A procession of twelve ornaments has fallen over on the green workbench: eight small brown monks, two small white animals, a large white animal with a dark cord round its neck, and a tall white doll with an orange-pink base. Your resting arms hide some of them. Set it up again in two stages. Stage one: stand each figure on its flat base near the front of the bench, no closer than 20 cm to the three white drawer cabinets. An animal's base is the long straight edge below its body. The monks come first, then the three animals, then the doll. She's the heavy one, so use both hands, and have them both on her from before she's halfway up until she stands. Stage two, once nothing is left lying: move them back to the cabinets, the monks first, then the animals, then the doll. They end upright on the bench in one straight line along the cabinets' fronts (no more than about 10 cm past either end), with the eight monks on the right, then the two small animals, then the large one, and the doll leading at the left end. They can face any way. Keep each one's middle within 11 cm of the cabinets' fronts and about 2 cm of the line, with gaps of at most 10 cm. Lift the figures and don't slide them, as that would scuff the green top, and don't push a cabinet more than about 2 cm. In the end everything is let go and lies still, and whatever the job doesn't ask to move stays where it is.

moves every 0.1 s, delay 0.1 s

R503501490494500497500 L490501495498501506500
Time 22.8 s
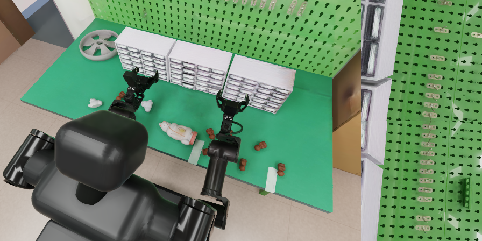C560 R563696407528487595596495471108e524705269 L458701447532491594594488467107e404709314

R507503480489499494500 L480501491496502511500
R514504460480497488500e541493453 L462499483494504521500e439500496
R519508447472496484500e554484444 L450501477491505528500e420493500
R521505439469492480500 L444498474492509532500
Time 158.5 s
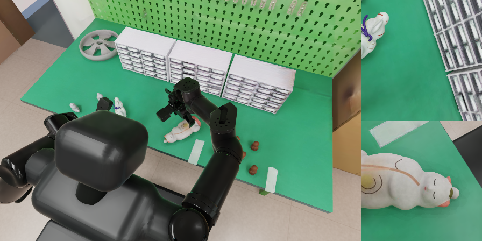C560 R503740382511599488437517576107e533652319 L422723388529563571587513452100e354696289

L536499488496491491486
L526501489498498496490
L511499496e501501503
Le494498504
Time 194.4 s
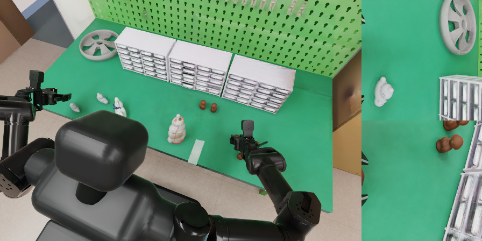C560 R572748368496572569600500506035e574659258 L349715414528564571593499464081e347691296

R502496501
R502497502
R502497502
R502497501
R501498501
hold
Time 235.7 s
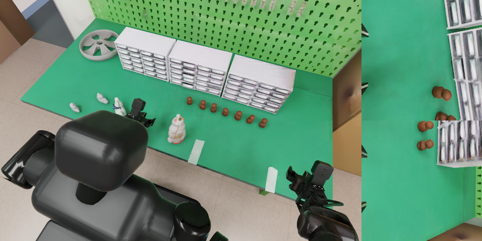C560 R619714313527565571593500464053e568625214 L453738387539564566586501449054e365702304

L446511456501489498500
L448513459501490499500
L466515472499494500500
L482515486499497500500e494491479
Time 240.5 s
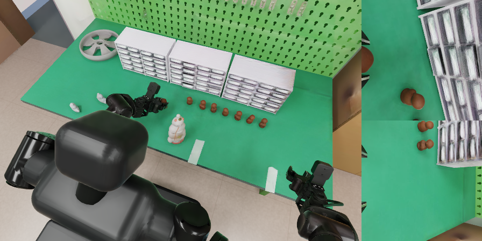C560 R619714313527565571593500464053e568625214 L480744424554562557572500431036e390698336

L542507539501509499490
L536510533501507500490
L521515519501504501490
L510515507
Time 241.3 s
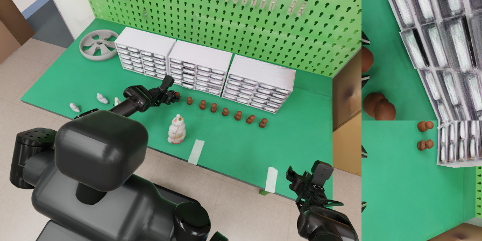C560 R619714313527565571593500464053e568625214 L494752437560562552565501424036e409690347

L503500499
L503500499
L503499499e499497503
L502500499e498497503
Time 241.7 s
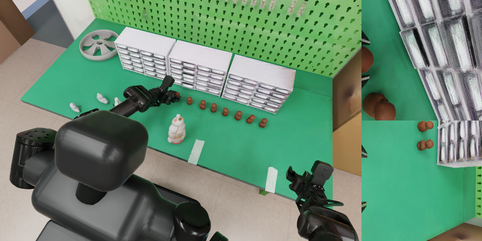C560 R619714313527565571593500464053e568625214 L495752437560561551565500424036e409689347

L498500502
L498500501
hold
hold
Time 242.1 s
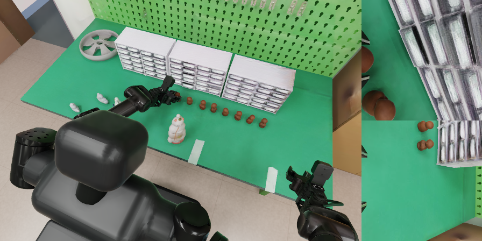C560 R619714313527565571593500464053e568625214 L495752437560561551565501424036e408689348

hold
hold
hold
L501500500500500500520
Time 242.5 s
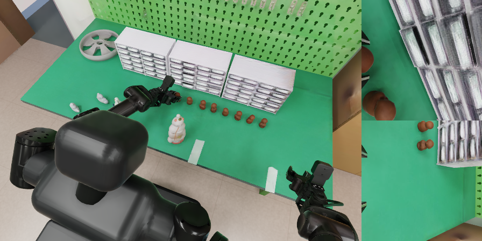C560 R619714313527565571593500464053e568625214 L495752437560562551565501424036e408689348

L501500500500500500520
L500500500500500500516
L500501499500500500505
hold
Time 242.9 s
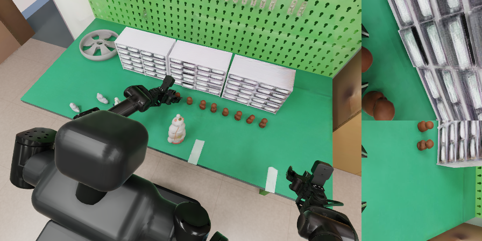C560 R619714313527565571593500464053e568625214 L495752437560561552565501424053e407689348

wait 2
L497494497
L493488494
L481478491499498500500
L472470488498496500500
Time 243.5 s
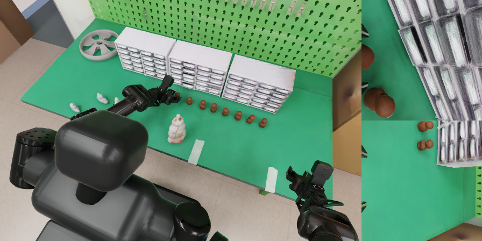C560 R619714313527565571593500464053e568625214 L492748434559562551566500425054e402690347

L458464489496490501505
L447464490494484503505
L441465492494481503500
L439468493494479502500
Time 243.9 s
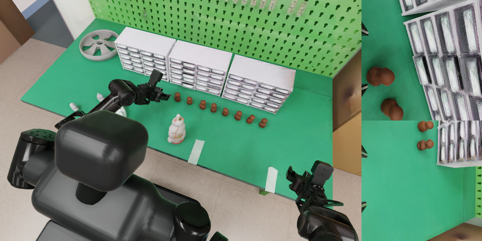C560 R619714313527565571593500464053e568625214 L472734430545569557580498440058e390694342

L435474492495478502500
L436476490495477501500
L435482490496476501500
L434485491497476500500e498512479
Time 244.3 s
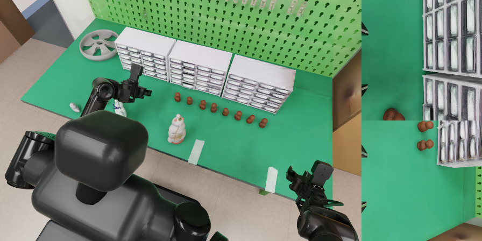C560 R619714313527565571593500464053e568625214 L444724426521575563595499470058e388700333

L433491489497476501500e489509479
L429495490498475503500
L431500489500475502500
L432504488501475501500e477507472
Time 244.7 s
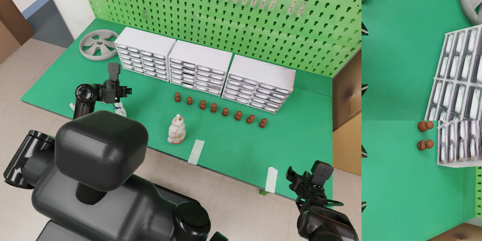C560 R619714313527565571593500464053e568625214 L417721422496576565600501505058e386704324

L431510486502475502500e472505469
L429513486502476504500
L432518486503476503500
L433520487504476502500
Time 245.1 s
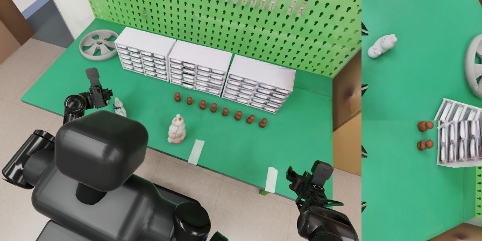C560 R619714313527565571593500464053e568625214 L388725417470572562591503541058e379707312

L437526485505478502500
L437528485506479503500
L440534485505480503500
L443537487505481503500
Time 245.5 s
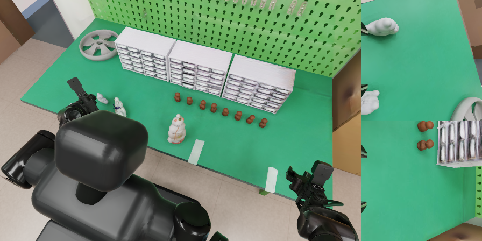C560 R619714313527565571593500464053e568625214 L362734413448565556574501567058e376708301

L460531493503488502500e489497491
L474524498501494501500e485495499
L486510501
L496504499
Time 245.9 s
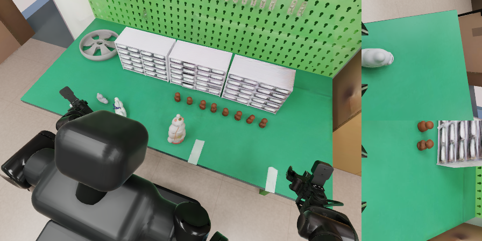C560 R619714313527565571593500464053e568625214 L350744411441562552565499576058e374707298

hold
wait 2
L494505506
L488511511500499500500
L482517515
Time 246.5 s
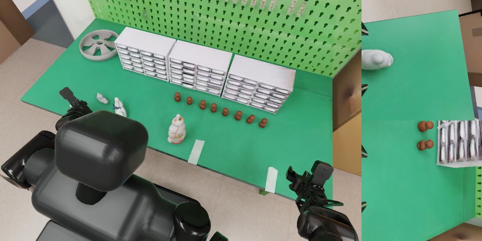C560 R619714313527565571593500464053e568625214 L348746413440562551565500576058e373707300

L479520518
L483515514e491495516
L489509509e492495511
L495504505
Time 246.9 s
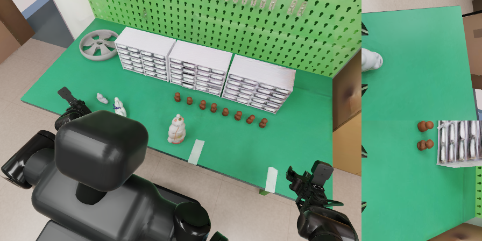C560 R619714313527565571593500464053e568625214 L341752419440562551565499576058e371706305

L498503502
L499501502500499500460
L500500501500499500460
L500500501500500500460
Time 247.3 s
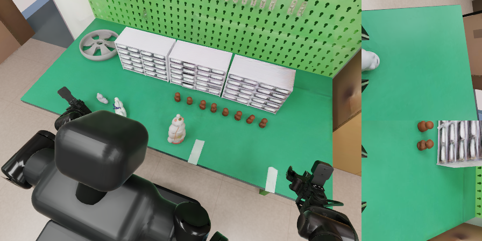C560 R619714313527565571593500464053e568625214 L340753419440562551564500577033e371705306

L500500500500500500469
L500500500500500500469
L500500500500500500469
L500493500
